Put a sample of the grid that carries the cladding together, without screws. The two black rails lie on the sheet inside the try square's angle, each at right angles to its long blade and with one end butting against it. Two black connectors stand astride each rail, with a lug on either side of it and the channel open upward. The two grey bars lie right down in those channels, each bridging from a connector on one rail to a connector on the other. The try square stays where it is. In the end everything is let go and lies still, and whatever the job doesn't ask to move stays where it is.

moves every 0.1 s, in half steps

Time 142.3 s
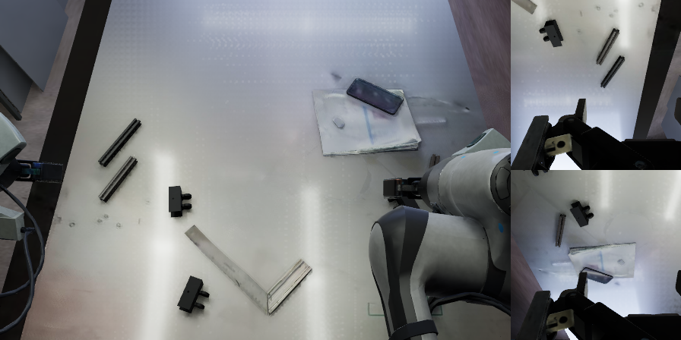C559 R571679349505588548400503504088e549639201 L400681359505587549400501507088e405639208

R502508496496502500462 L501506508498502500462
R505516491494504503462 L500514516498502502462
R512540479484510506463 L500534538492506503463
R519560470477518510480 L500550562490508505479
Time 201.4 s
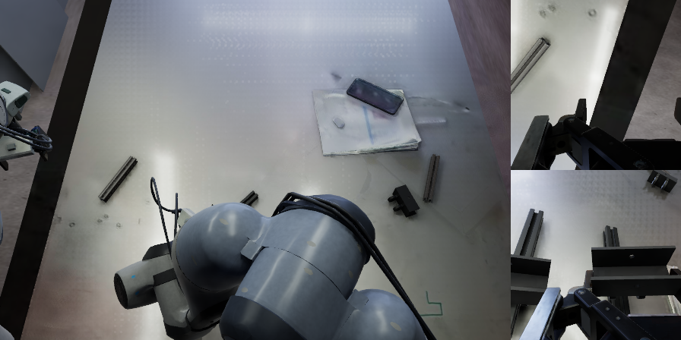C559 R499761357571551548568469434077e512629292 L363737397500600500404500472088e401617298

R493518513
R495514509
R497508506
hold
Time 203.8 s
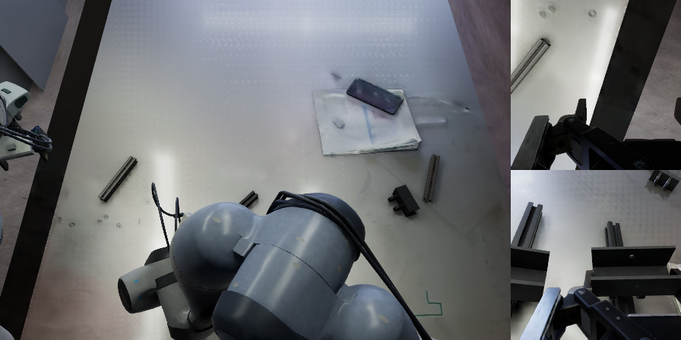C559 R500765357571550549568468434077e510631294 L363737397500600500404500472088e401617298

R499508494
R499506494
R498506496
R498506496
R498506496
R498506496
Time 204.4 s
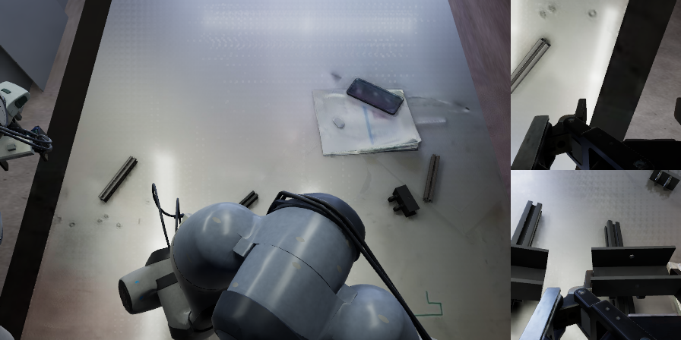C559 R500765357571550549568469434077e510631294 L363737397500600500404500472088e401617298

R500504496
hold
hold
hold
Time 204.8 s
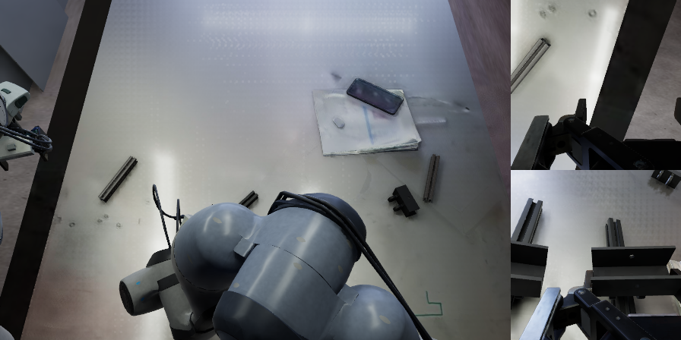C559 R500766356570551550569469434077e510631293 L363737397500600500404500472088e401617298

hold
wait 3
R502502498500498500490
R504502498
R504504496500496500490
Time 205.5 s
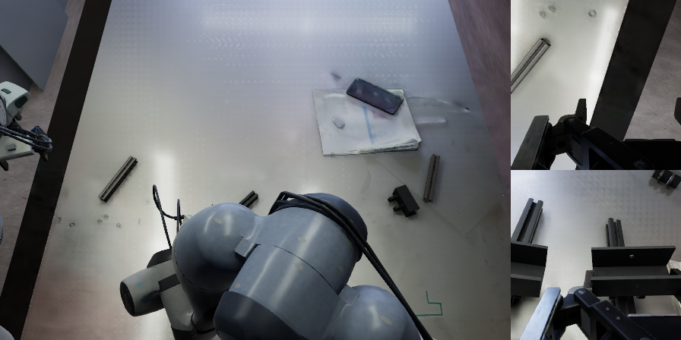C559 R500766356570551550569469435077e511631293 L363737397500600500404500472088e401617298

R504504496
R504506496500496502490
R502506496
R501508494502496504490
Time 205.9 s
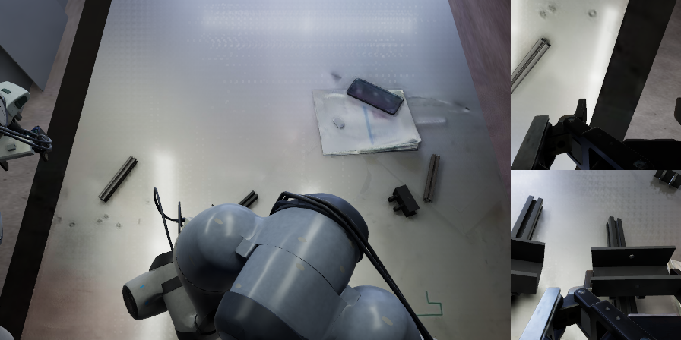C559 R500767356569551552571470436077e511630293 L363737397500600500404500472088e401617298

R502506496505498506490
R502506496507498507490
R500506496509498509490
R500504496511500513490
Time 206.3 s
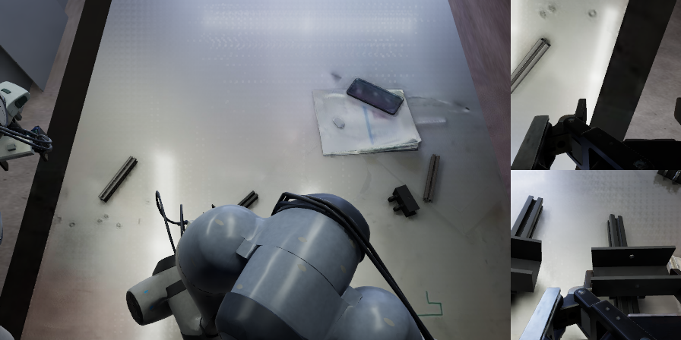C559 R501768355566552554572475436077e511630293 L363737397500600500404500472088e401617298

R500506496514500515490
R500506496514500517490
R498506496514500519490
R498506496514500519490
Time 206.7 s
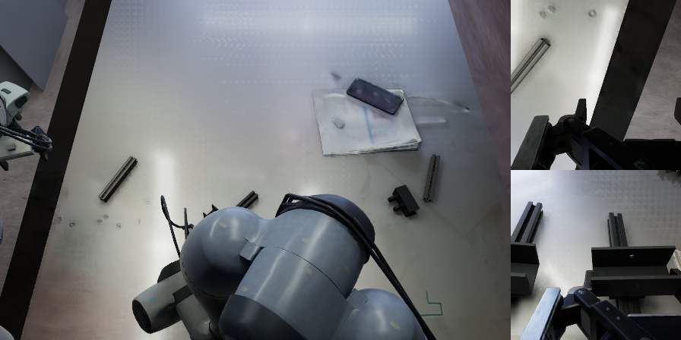C559 R501769354562553558574485434077e512629292 L363737397500600500404500472088e401617298

R496506498514502519490
R498504500514502517490
R498502502514502515490
R498502504511502511490
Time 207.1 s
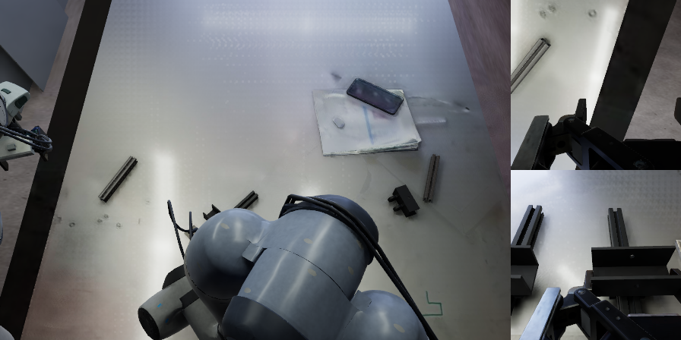C559 R501770354558554561574496433077e513628291 L363737397500600500404500472088e401617298

R498500504509502507490
R496498504506502503490
R495498507
R495498507
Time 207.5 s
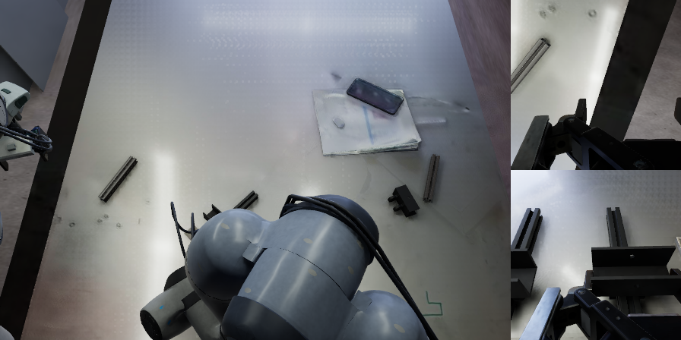C559 R501770354558554561573499432077e513628291 L363737397500600500404500472088e401617298

R495498507
R495498507
R494498505
R492498505
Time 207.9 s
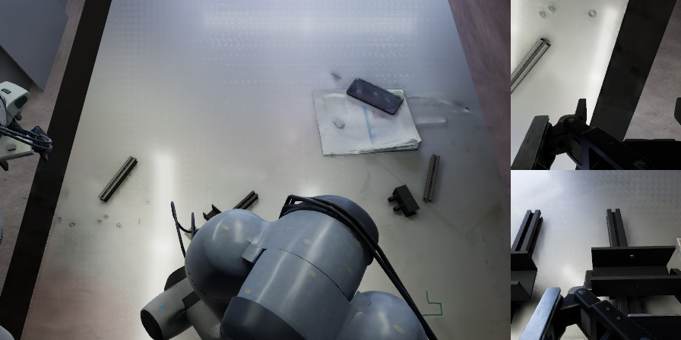C559 R502770354558554561573500432077e513628291 L363737397500600500404500472088e401617298

R492498503
R494500503
R496500502
hold
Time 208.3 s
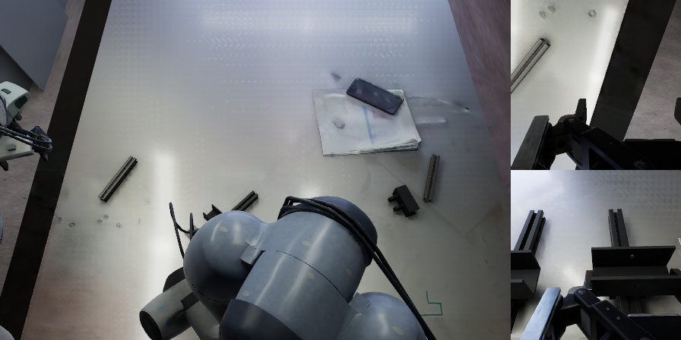C559 R501770354557553562573500432077e513628291 L363737397500600500404500472088e401617298

hold
hold
hold
hold
hold
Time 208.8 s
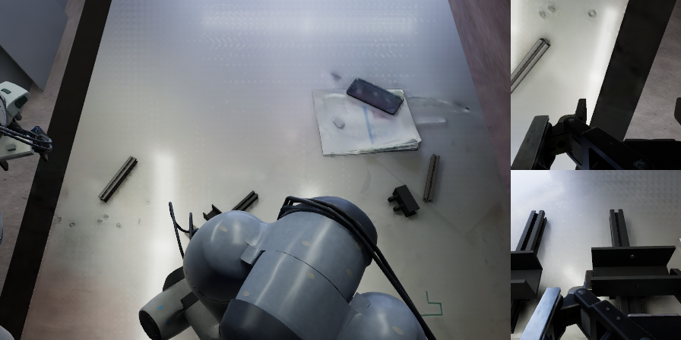C559 R501770354557553562573500432077e513628291 L363737397500600500404500472088e401617298

R502502500500500500514
R502502500500500500511
R502502500500500500511
R502502500500500500507
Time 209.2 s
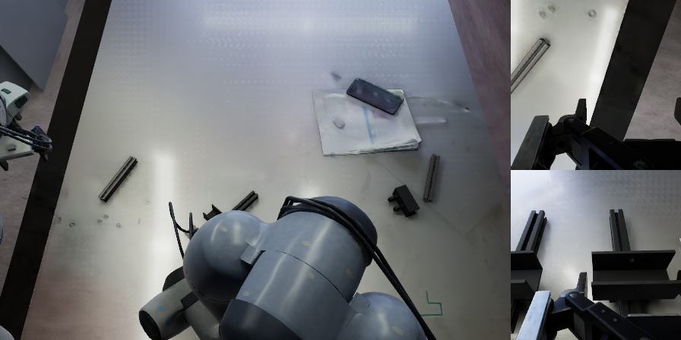C559 R501770354557553562573500432087e513628291 L363737397500600500404500472088e401617298

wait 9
R500496498
R498488498
R493468493
R491448489
R484418482
R479394474
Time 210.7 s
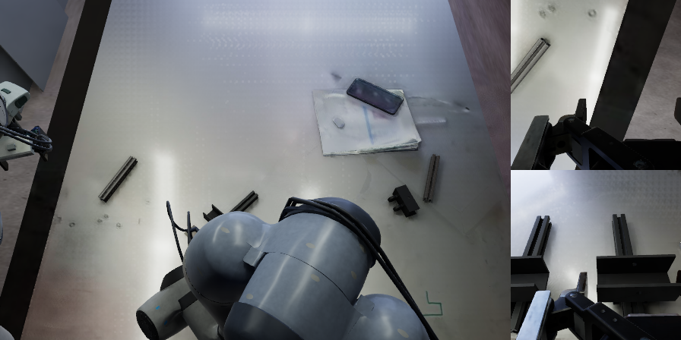C559 R499767355557553563573501432087e513627290 L363737397500600500404500472088e401617298

R474388462495506507500
R471392457491512513500
R465412449486522525500
R459434448483532532500
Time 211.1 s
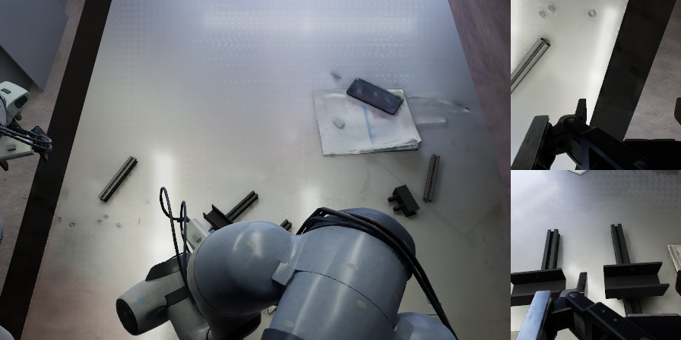C559 R494754351558558557567506426087e522620282 L363737397500600500404500472088e401617298

R442458444480546540500
R424476445476558545500
R410488449476570539500
R403494452475576533500
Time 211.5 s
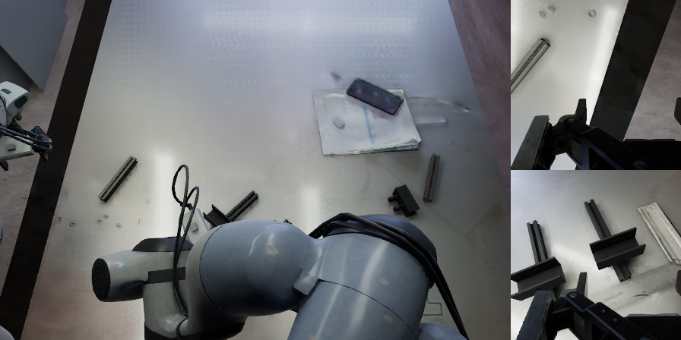C559 R485749343558574534541510409087e524619280 L363737397500600500404500472088e401617298

R401498452476582517500
R396506450476586504500
R394516450479584490500
R390524451482582482500
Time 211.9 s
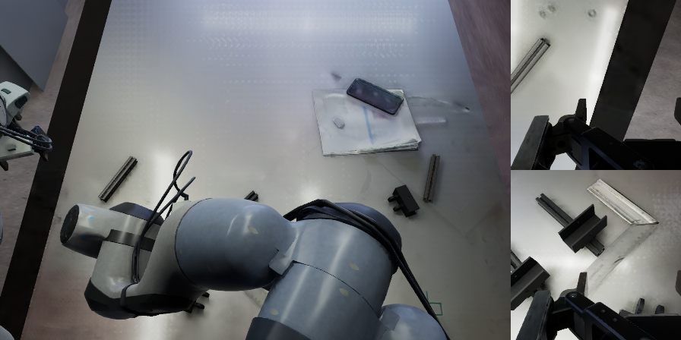C559 R474747336563578502499504400087e517625287 L363737397500600500404500472088e401617298

R399540456484570478500
R408552461487558475500
R426562467490540479500
R441566472490528485500
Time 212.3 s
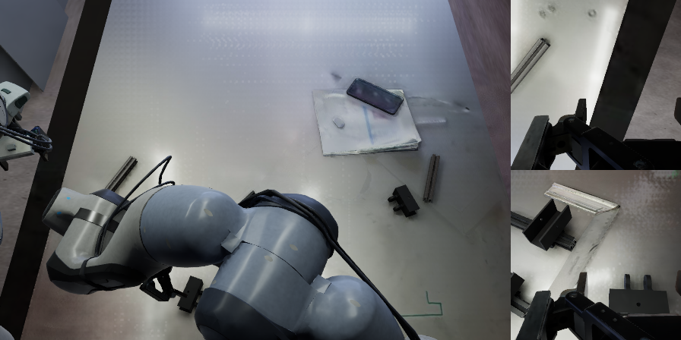C559 R465755332570569482472503404087e503639297 L363737397500600500404500472088e401617298

R455560476491518493500
R466550481492512499500
R474532485494508501500
R476520484494506503500
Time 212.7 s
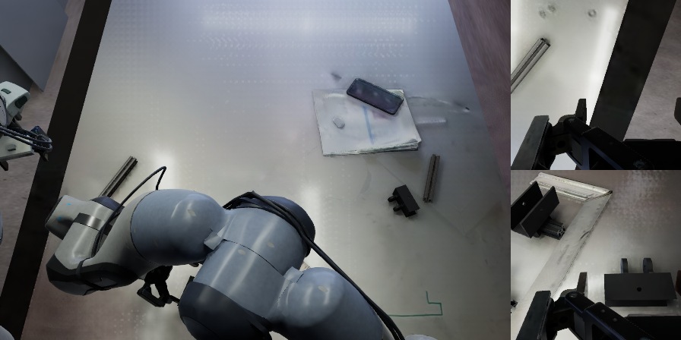C559 R463764332572566478468503405087e498647301 L363737397500600500404500472088e401617298

R476510484494504505500
R476504484494504505500
R476500484494504505500
R477500486496504504500
R477498486496504504500
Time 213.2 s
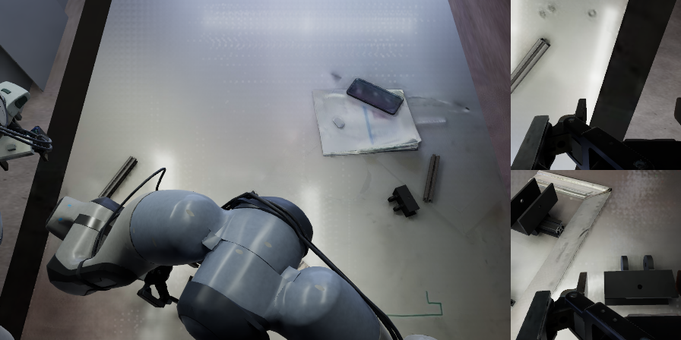C559 R463765331572566477468503405087e497648301 L363737397500600500404500472088e401617298

R478498484494504505500
R481500488496502504500
R489500493
R496500496
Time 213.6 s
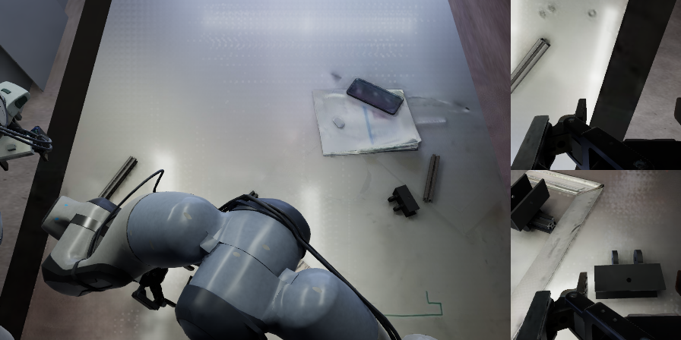C559 R460765330570567476466501406087e496649301 L363737397500600500404500472088e401617298

hold
hold
hold
hold
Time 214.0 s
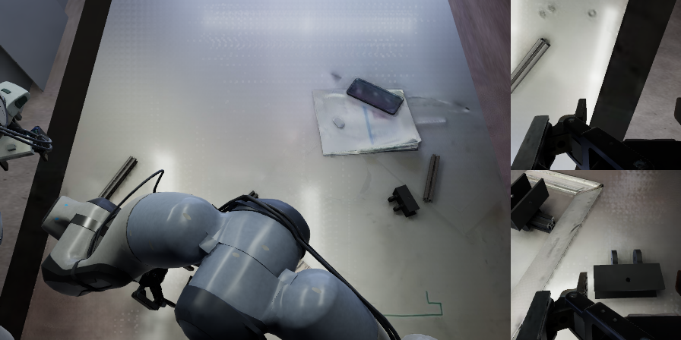C559 R460765330570567475466501406087e496649301 L363737397500600500404500472088e401617298

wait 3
R500502500
hold
R502508498
R506512497
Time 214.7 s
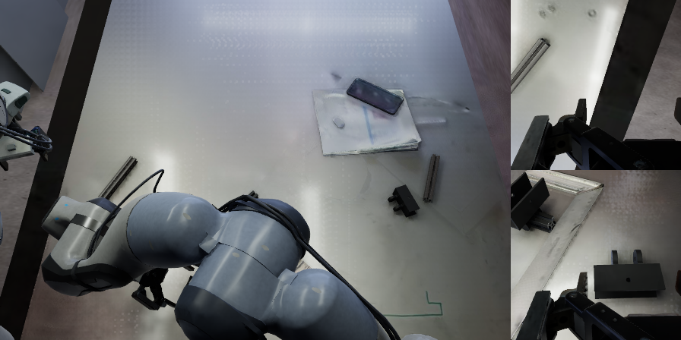C559 R460765330570567475467500406087e496649301 L363737397500600500404500472088e401617298

R508516495
R510518495
R512518495
R514518495
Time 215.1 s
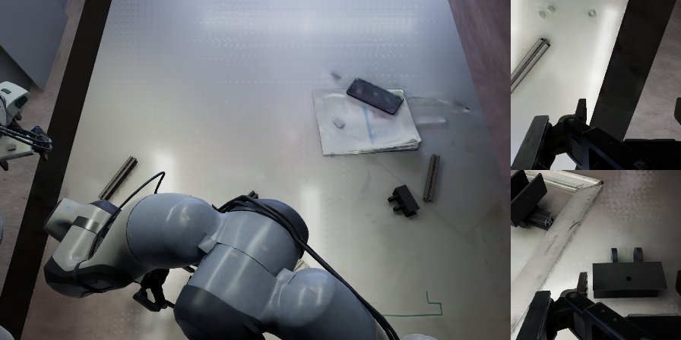C559 R461767329570567475467500406087e496650301 L363737397500600500404500472088e401617298

R516518494
R518516496
R518516496
R518516496
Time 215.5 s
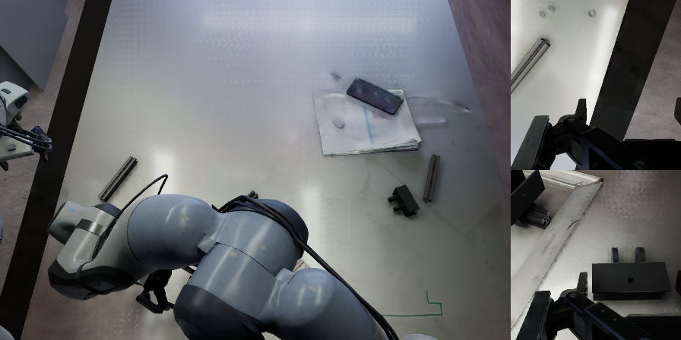C559 R462769329570566475467500406087e496650301 L363737397500600500404500472088e401617298

R518516494
R518518494
R519516494
R519516494
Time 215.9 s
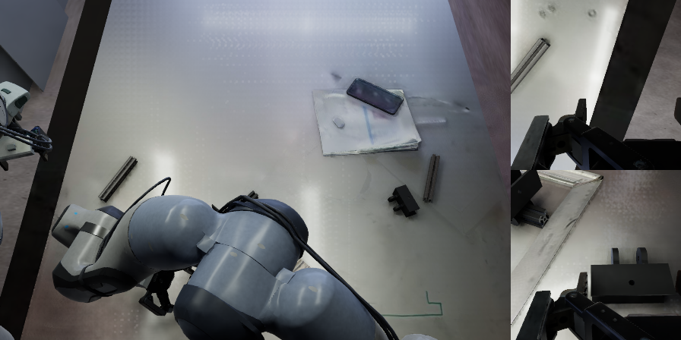C559 R463771328570567475467500406087e496650301 L363737397500600500404500472088e401617298

R518514496
R518512496
R516510496
R514508499
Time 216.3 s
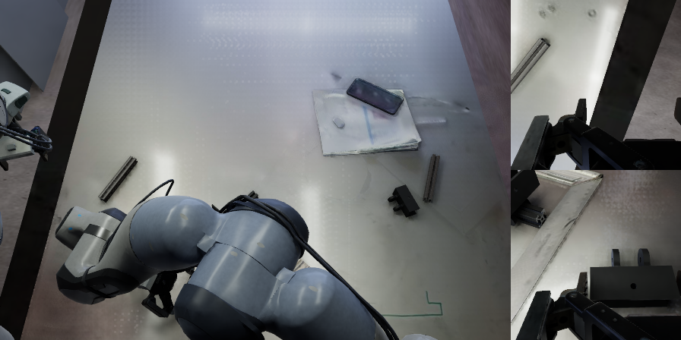C559 R464773328570566475467499406087e496650301 L363737397500600500404500472088e401617298

R512506499
R510504499
R510502499
R508502499
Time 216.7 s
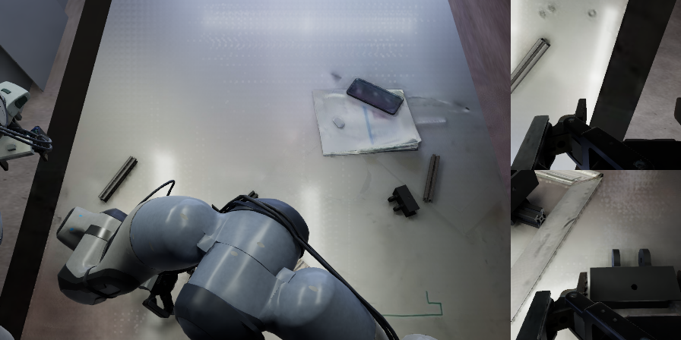C559 R465774327570567475467499406087e496650302 L363737397500600500404500472088e401617298

R508500499
R506498499
R504496500
R502494500
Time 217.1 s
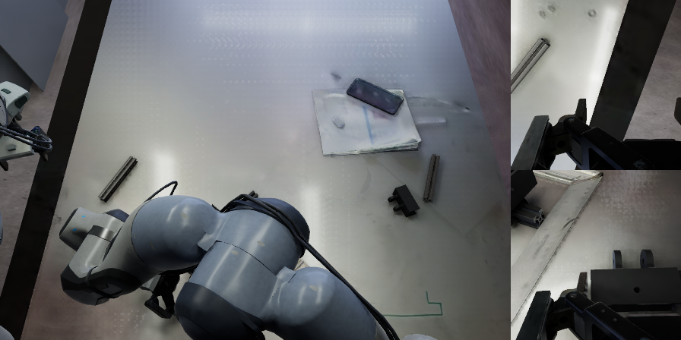C559 R466775327570567474466500406087e496650302 L363737397500600500404500472088e401617298

R502492500
R500492502
R500494502
R502496502
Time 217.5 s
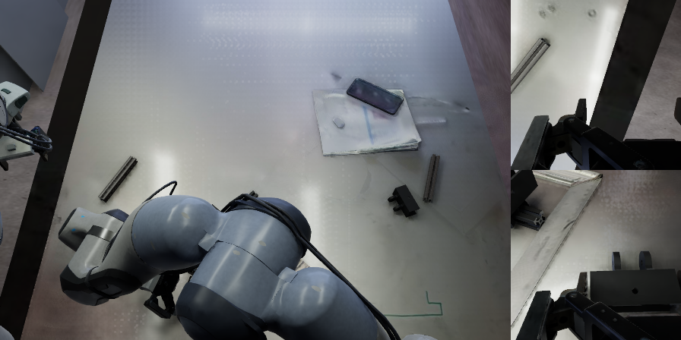C559 R465774327570567475466500406087e497649302 L363737397500600500404500472088e401617298

hold
hold
hold
hold
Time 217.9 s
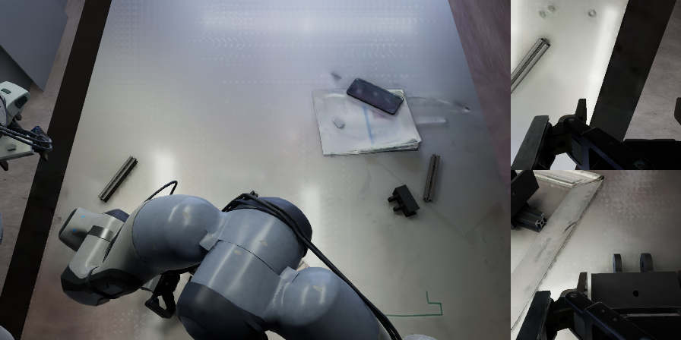C559 R466774327570567475467500406087e497649302 L363737397500600500404500472088e401617298

hold
hold
R498502500498498500460
R498502500498498500460
R498502500498498500460
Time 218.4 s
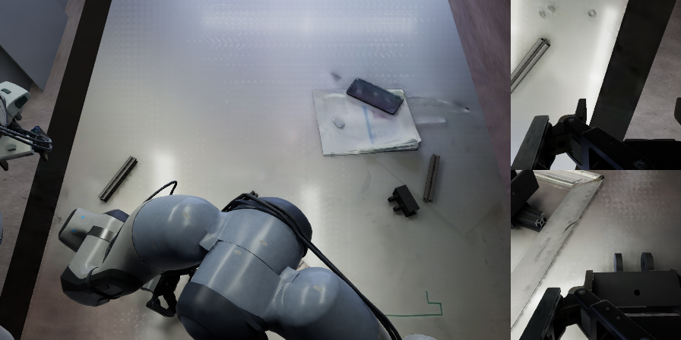C559 R466774327570567476467500406076e497649302 L363737397500600500404500472088e401617298

R498502502498500500460
R498502502498500500460
R498502502498500500460
hold
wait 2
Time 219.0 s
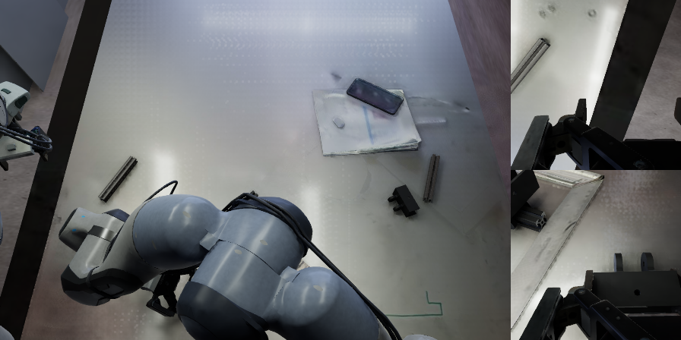C559 R466774327570567475467500406076e497649302 L363737397500600500404500472088e401617298

hold
R498496500
R498490500
R498470500
R498450500
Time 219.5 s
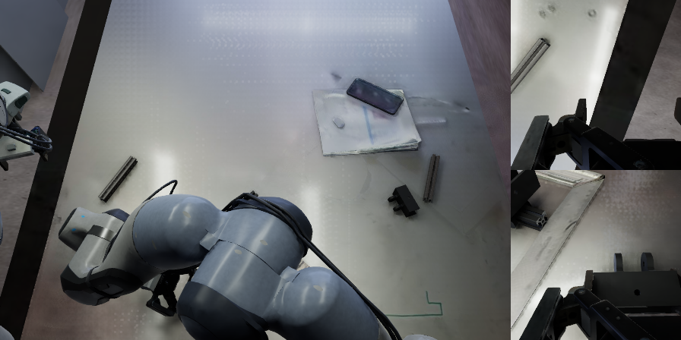C559 R466773328570567475467500406076e497648302 L363737397500600500404500472088e401617298

R500420504498500500490
R501396508494500503490
R501386532483498514490
R503386552472498521490
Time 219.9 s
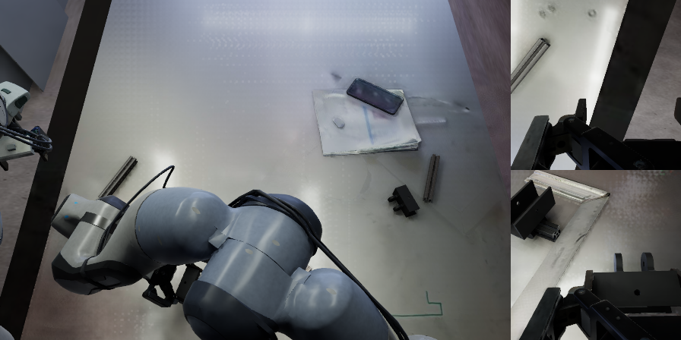C559 R465761331569568475470495405076e501644301 L363737397500600500404500472088e401617298

R510404583456496539490
R517426605441494550490
R530454622433490569490
R541474629428486582490
